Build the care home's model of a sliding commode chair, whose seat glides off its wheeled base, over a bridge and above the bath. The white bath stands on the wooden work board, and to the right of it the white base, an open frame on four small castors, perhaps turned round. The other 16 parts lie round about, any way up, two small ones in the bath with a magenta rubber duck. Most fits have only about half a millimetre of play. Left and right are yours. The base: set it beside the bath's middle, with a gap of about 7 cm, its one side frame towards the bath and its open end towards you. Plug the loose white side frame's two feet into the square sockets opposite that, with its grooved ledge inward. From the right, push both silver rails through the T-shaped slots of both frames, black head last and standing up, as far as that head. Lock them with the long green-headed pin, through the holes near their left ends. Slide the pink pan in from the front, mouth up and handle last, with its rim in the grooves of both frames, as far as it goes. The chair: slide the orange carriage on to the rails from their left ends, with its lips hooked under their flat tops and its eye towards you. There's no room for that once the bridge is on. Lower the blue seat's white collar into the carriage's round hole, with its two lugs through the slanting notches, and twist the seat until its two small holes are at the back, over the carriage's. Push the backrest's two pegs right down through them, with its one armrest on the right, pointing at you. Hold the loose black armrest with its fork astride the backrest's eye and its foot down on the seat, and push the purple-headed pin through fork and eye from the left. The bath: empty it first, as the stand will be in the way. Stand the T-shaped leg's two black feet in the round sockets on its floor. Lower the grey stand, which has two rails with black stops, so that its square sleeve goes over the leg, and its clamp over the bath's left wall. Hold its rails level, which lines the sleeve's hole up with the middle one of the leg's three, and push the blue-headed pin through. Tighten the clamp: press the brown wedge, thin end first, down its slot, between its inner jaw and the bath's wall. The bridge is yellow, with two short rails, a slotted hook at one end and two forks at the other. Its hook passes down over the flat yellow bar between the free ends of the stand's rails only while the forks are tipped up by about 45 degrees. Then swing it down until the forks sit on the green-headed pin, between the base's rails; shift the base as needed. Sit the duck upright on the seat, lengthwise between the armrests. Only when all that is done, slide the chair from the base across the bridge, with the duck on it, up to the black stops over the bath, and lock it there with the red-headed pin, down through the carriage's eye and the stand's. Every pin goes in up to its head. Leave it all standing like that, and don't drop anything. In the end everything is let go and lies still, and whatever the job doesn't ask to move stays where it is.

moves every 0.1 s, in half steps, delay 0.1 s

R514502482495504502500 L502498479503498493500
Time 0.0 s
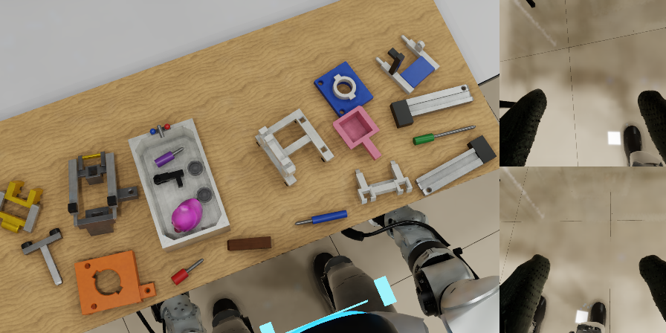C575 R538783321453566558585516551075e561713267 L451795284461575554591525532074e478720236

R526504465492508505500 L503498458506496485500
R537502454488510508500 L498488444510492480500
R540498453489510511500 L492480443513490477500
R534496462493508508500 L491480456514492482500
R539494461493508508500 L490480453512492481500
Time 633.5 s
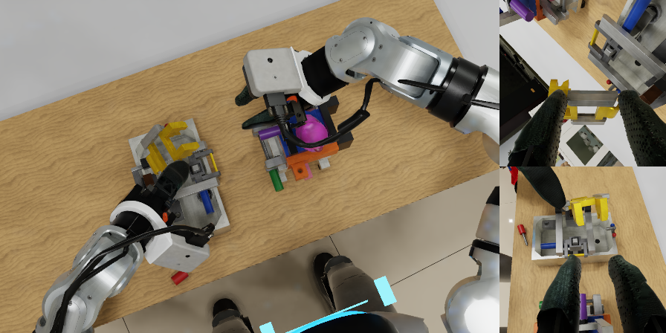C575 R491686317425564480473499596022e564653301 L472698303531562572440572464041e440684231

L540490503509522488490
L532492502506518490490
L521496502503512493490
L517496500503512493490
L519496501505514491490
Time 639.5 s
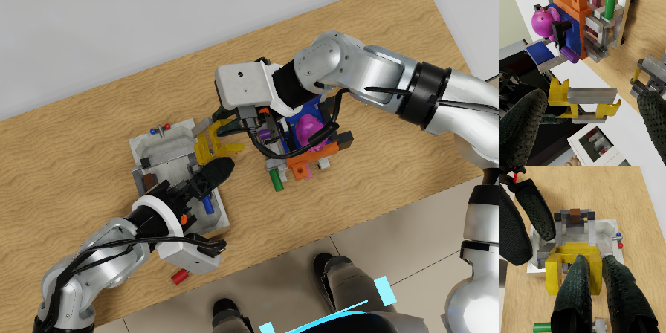C575 R484691315426564478471500596009e557656302 L483696303556550566442581488073e442687234

L477478472
L478474468
R511496487500498511492 L484478470493496495500
R524492477502494522492 L490480475487492490500
R541494456501490530492 L498486482477486482500
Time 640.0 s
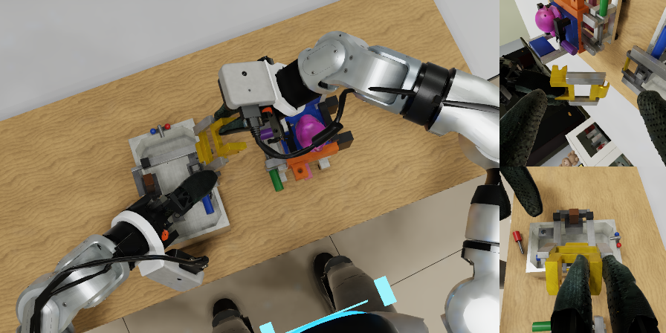C575 R485691315424561479472498596009e560657302 L478691297555552566443580485073e440682228

R547494439502486533492 L503492486470484478500
R550496432503484536492 L508496490466480476500
R547502428503482537492 L510500491464480475500
R537508439504482538492 L510502491464480477500
R530510451505484536492 L512502492464480477500
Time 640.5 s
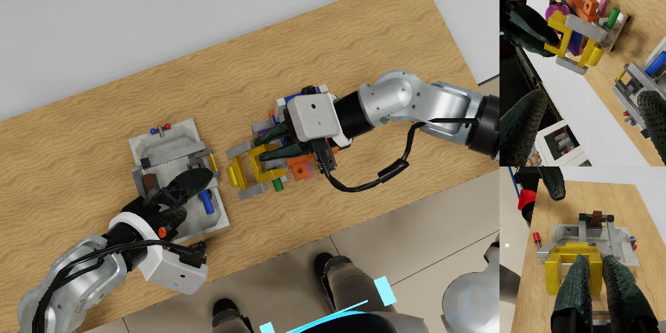C575 R498692306413543475468490594009e578662296 L479689295555556562459583461073e440678227

R513504471503488525492 L512504492466480478500
R507498483502494511492 L512506492464480477500
R502500490 L513506494464480477500
R503506493 L515506495464478477500
R501506492 L517508496464480477500
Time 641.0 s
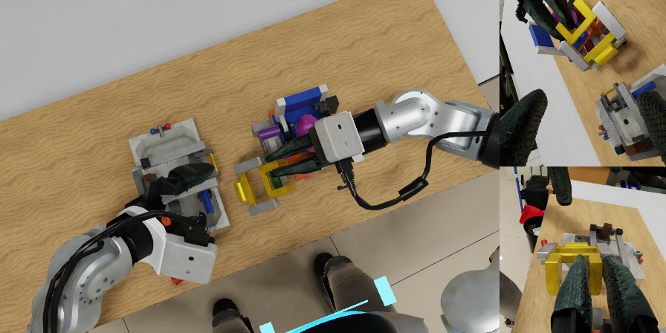C575 R500692302410532472465482592009e582665294 L482688294556561556480575437073e440677229

R501506492 L517508494463480479500
R501506492 L519508496463480479500
R501506492 L517510496463480479500
R501506492 L516512498464478477500
R501506492 L516510498464478477500
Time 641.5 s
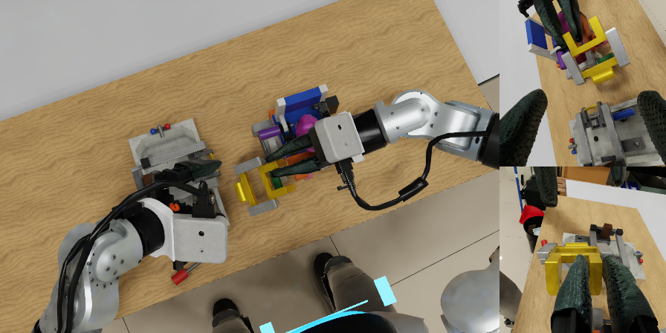C575 R500692302410532471465482592009e582665294 L486688294559565548502559419073e440676234

R502504494 L515510499466478478500
R501504496 L515508499465480480500
L513510501465480480500
L513510501465480480500
L509512504470480482500
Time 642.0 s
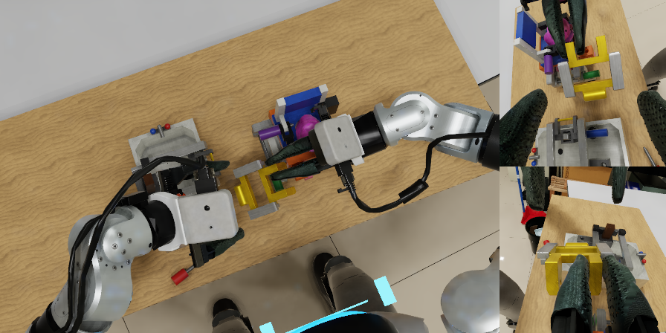C575 R500693301410531471464482592009e582665294 L490689293564566540522535409073e441676239

L509512505479484488500
L510510506484488492500
L506508507490492494500
L502504505494494498500
L499504504
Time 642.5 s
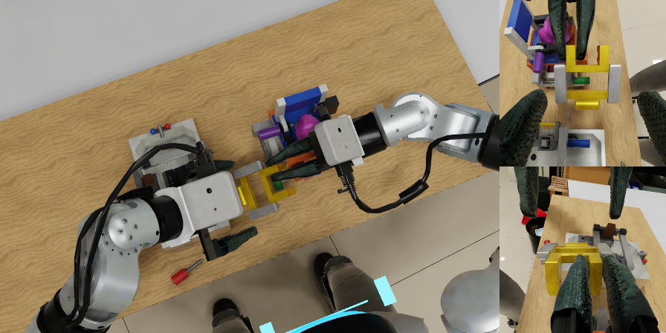C575 R500693301410531471464483592009e582665294 L493691294566565537532520407073e441676243

hold
hold
hold
hold
L504510506
L510518508501500498500
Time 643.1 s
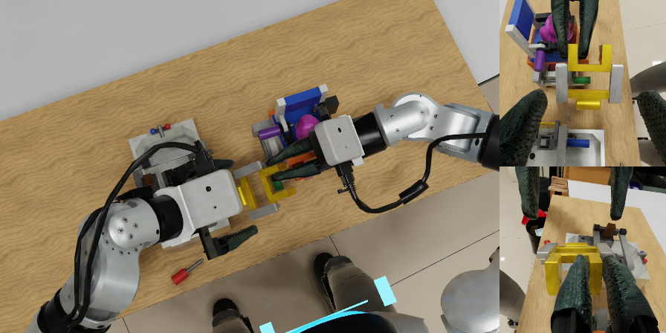C575 R500693301410531471464483592009e582665294 L493691294566565537534519408073e442677243

L513524511
L515524510503502499500
L510516508
L509512505
L508512507
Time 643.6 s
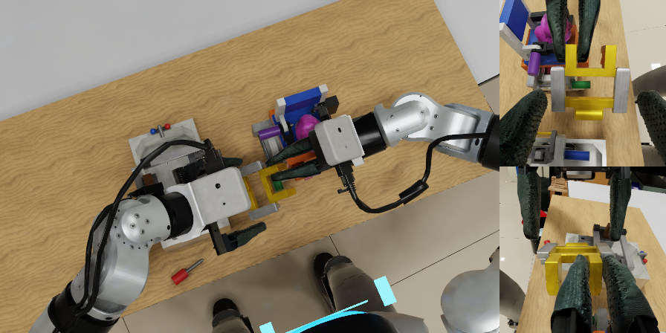C575 R500693301410531471464483592009e582665294 L495695296567564537534518408073e442680245

L512512507
L510514506
L507510505
L505510504
L507510505
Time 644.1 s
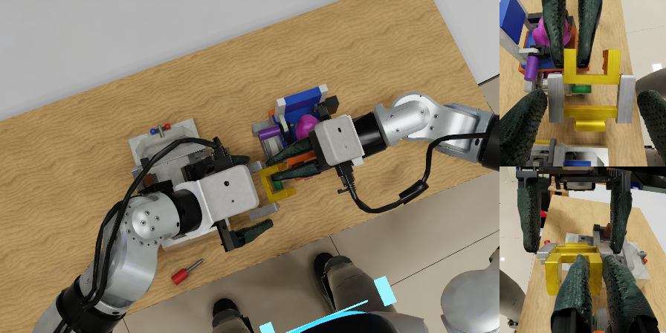C575 R500693301410531471464483592009e582665294 L498697297567564537533519408073e443681247

L507510505
L507510505
L503506503
L501504503
hold
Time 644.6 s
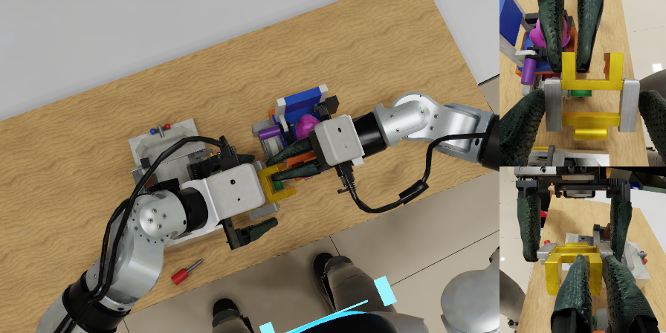C575 R500693301410531471464483592009e582665294 L499699298567564537533519408073e444682248

hold
L499500502500498500460
L499500502502498501460
L500500500500500500460
L500500500500500500460
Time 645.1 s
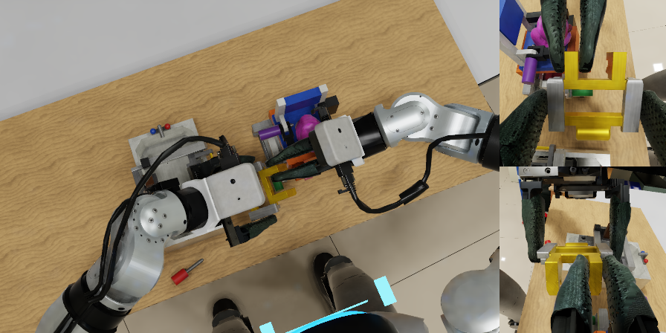C575 R500693301410531470464483592009e582665294 L499699298567564538534519408068e444682248

L500500500500500500460
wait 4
R499500502502500501514
R499500502502500501514
R500500500500500500510
hold
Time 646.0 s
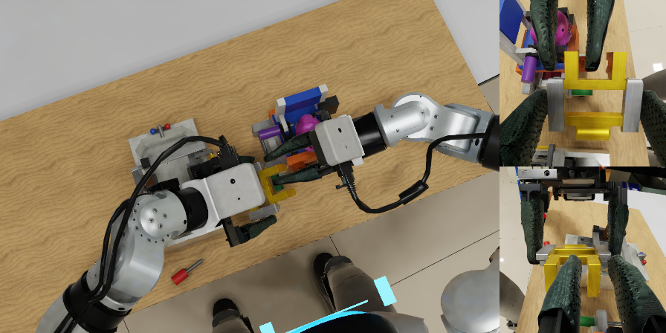C575 R500693301409531471465483592021e582665294 L499699298567564537534519408068e444682248

hold
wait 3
R516496504
R531492510
R539486511
R539484511
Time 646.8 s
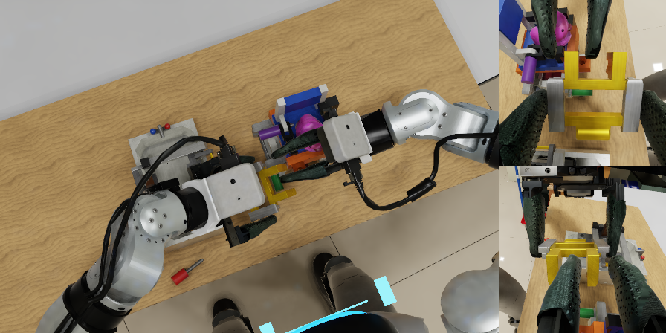C575 R503692302410532471465483592022e584664292 L499699298567564537534519408068e444682248

R541486516503494497500 L491500512495502490490
R545488522505490491500 L482500525490502481490
R555500536507490481500 L469508542490502477490
R562506545510488474500 L464516548489502479490
R551510541509492478500 L468516539493502484490
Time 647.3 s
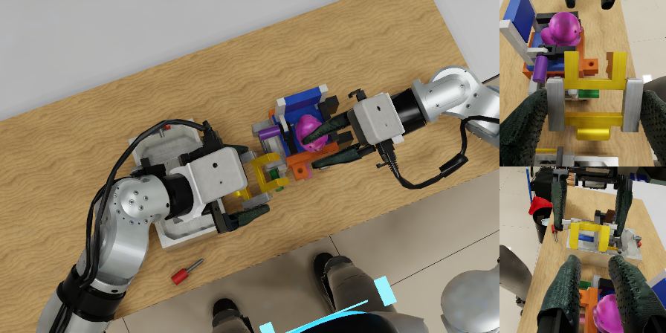C575 R513690307414538467458483589022e586661290 L496699303574558533533511406068e445684249

R548526542507498477500 L470520533494500489490
R547538544505500476500 L473524530494502487490
R551546552506502474500 L472530534492502486490
R547556550501506475500 L475530527495502492490
R543562549499512476500 L480530518
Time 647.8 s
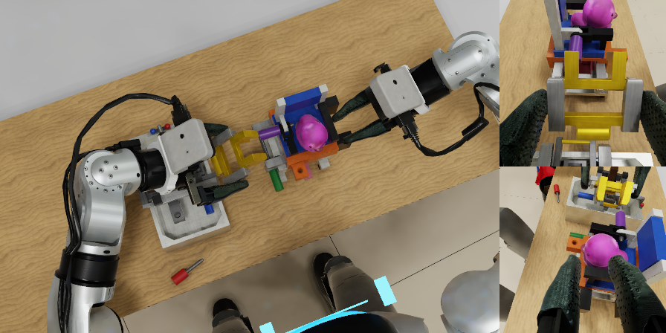C575 R524697316422554467454488588022e583663292 L490704311580552530534503406068e448687252

R540566546497514475500 L487524512499500497490
R529546531498510482500 L493516508
R523544524496510483500 L497506503
R519546518496512483500
R517550517494514483500 L503498497
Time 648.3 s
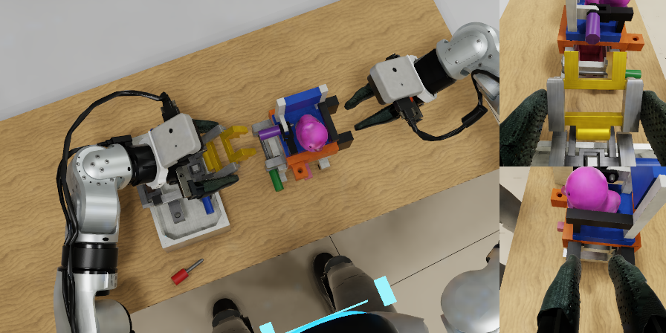C575 R529707324428563472460495591022e580666295 L487709314581551530535501406068e450688254

R516544515495512485500 L503498497
R510532513495508490500 L505498498
R509528510497506492500 L505498498
R506524507498504493500 L503498497e496486500
R505524504 L505498498e496486500
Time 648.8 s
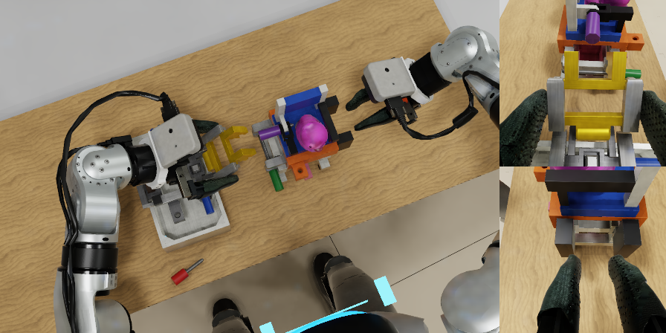C575 R531714326430567473465501594022e578669297 L487709313581551530534501406068e449688254

R503522503 L505496498
R504524501 L504494500
R503522503 L502492501
R504518501 L502492501
R506512502 L502492501
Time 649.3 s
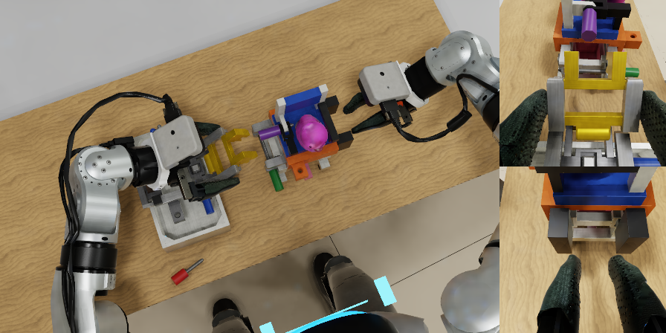C575 R530718326431567473466502594022e577671297 L487710313581551529534500406068e449687254

R506508500 L502492501
R506506500 L502492501
R504506500 L502490501
R504506500 L502490501
R504506500 L502492501
R504506500 L502492501
R504506500 L502492501
R504504500 L502492501
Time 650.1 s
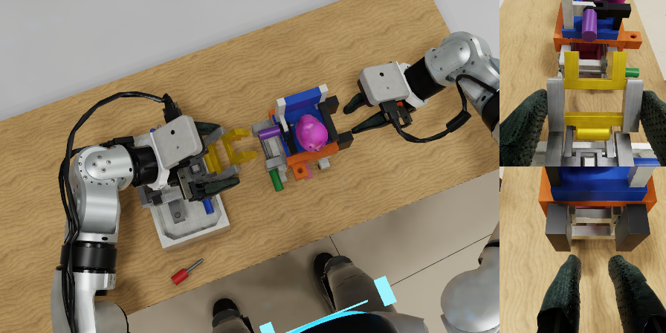C575 R530719326431568474466502594022e577672297 L487710313581551529534501406068e449687254

L502492501
L500494500
hold
hold
hold
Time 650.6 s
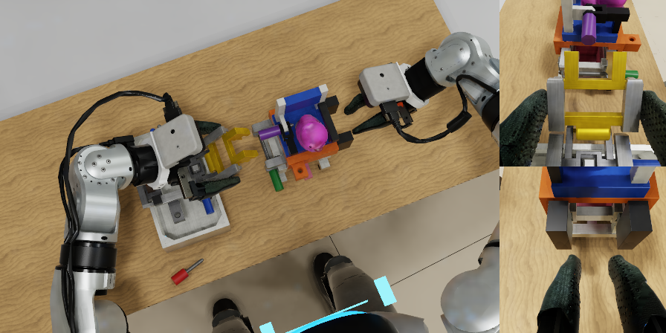C575 R531719326432568474466502594022e577672297 L488709313581551529533501406068e449687254

L501500503
L504502506501502498490
L502504505
L503506503
L502504501
L503504499
L503504499
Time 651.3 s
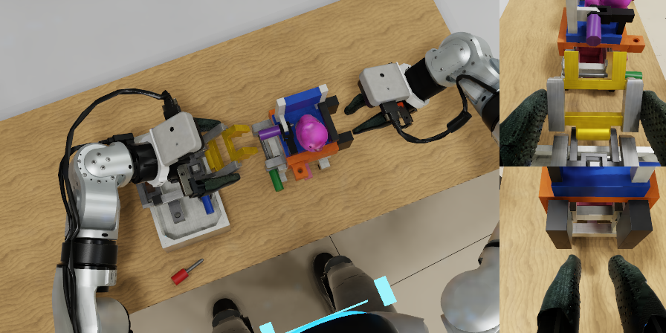C575 R531719326432568474466502594022e577672297 L488709314582550530534501406068e450687255

L503504499
L503504499
L503504499
L503504499
L503504499
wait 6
L500500500498500499490
L501500498496502499490
hold
hold
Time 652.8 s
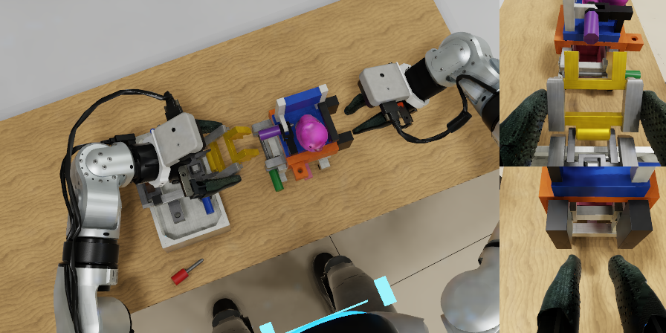C575 R531719326432568474466502594022e577672297 L488710314582550528533499405068e450687255

L500496500
L500496500
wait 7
L499502502
L499506502
L499508502
L500510500502500501490
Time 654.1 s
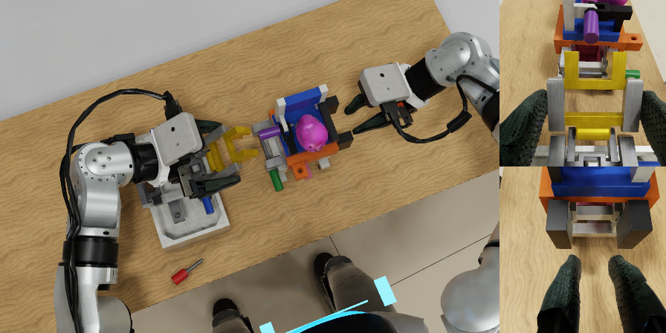C575 R531719326432568474466502594022e577672297 L488710314582550528532500405068e450687255

L500510500
L500510500
L500506500
L501508498
L501508498
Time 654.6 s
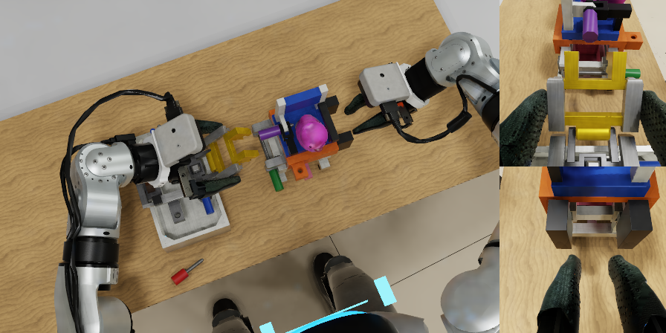C575 R531719326432568474466502594022e577672297 L488710314582550528531501405068e450688255

L500506500
L500506500
L500506500
L500506500
L500506500
L500506500
L500506500
L500506500
L500506500
L500506500
L500506500
L498504499
L500506500
L500508500
L500510500
L499510502499498502490
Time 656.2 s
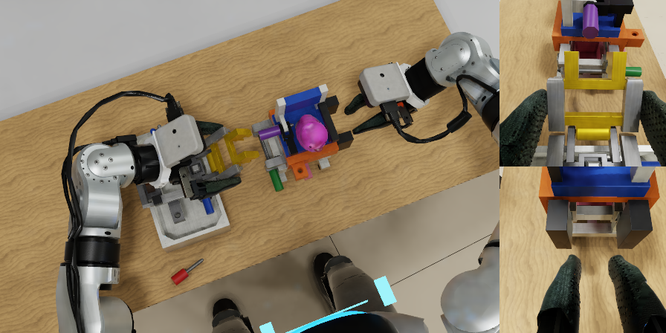C575 R531719326432568474466502594022e577672297 L488711314582550527531500405068e450688255

L499508502
L500504500
hold
hold
hold
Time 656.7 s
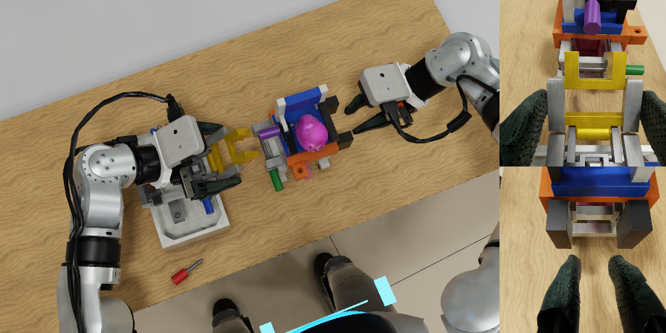C575 R531719326432568474466502594022e577672297 L488712314582550528532500405068e450688255

hold
R500500500500500500522
R500500500500500500522
R500500500500500500512
hold
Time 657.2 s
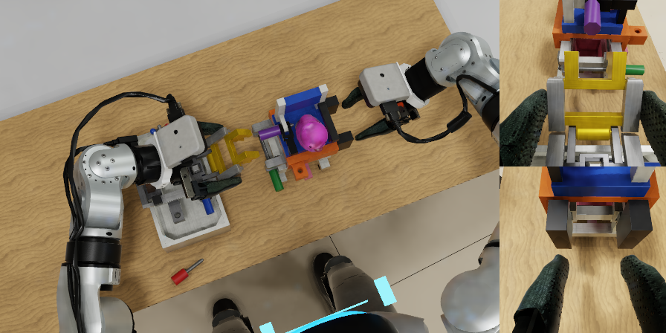C575 R531719326432568474466502594043e577672297 L488712314582550528532500405068e450688255

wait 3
R492500499 L498502499
R486500499 L497504501
R486500499 L497504501
R484498498502500501500 L497504501498500506490
R480498496 L499506502496500511490
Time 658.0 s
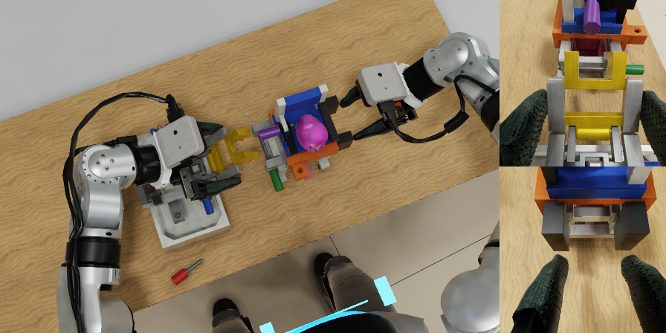C575 R530719327432569475467502594043e576672297 L488712314582550528532501405068e450688255

R480498496 L500506500495500513490
R484498496 L500506500494500515490
R483498495 L500508500493500517490
R485498494 L500506500495500513490
R489498496 L500504500497500507490
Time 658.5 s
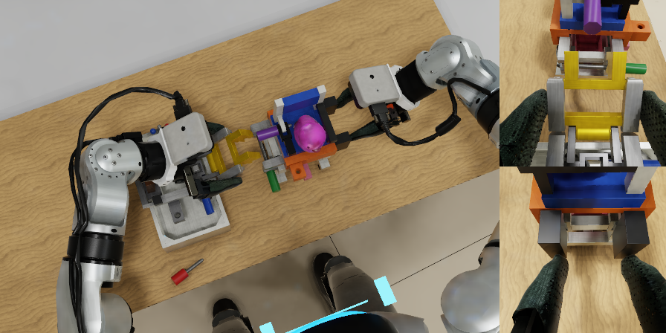C575 R527720326432569476468502595043e576671297 L488713314577558526532500405068e450686256

R493498497
R493498497
R493498497
R493498497
R493498497
R493498497
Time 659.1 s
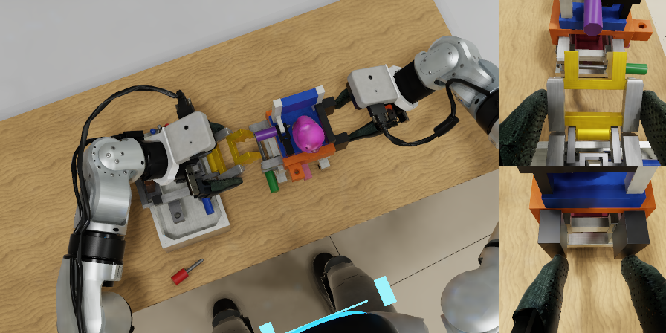C575 R527720326432569476468501595043e576671297 L488713314576560525532500405068e450686257

R493498497
R493498497
R493498497
R493498497
R493498497
R489498496
R484498496
R483498495
R481498495
R481498495
R486498497
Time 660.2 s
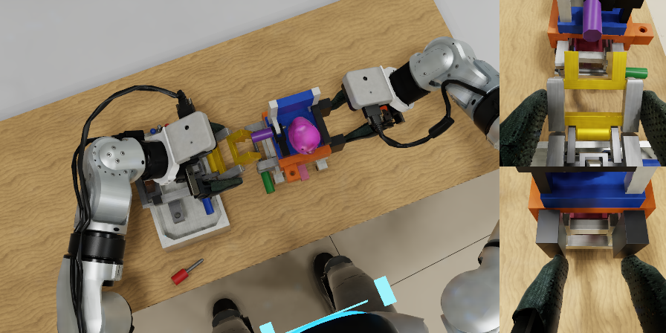C575 R525720326432569476468502595043e576671298 L488713314576560525531500405068e450686257

R490496498
R491496496
R491496496
R491496496
R493496497
R493496497
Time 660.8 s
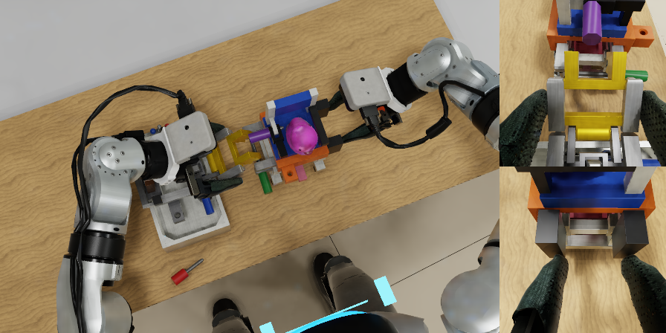C575 R525720325432569476468502595043e576671298 L489713314576560525531500405068e450686257

R493496497
R494498500
R494498498
R494496500
R494496500
R496496500
R494496500
R494496500
R496496500
R496496500
R494496500502496501500
R491496501502494501500
R491498501
R494498500
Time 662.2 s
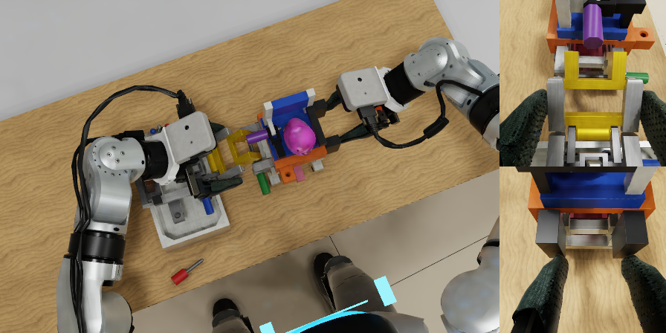C575 R524720325432569475467501594043e575671298 L489713314576560525531500405068e450686257

hold
R497498501
R497498501
R498498499
R496496499
R496496499
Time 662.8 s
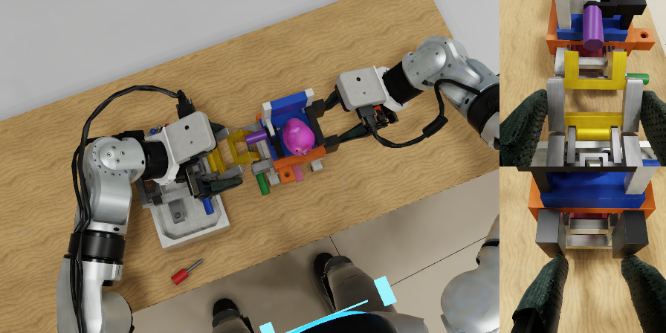C575 R524720326432569475466501594043e575671298 L489713314576560525531500405068e450686257

R497498501
L498504499
L496506499
L498506499497500507490
L500508500493498517490
L497510501491498522490
L498510499491498524490
L498512499491498524490
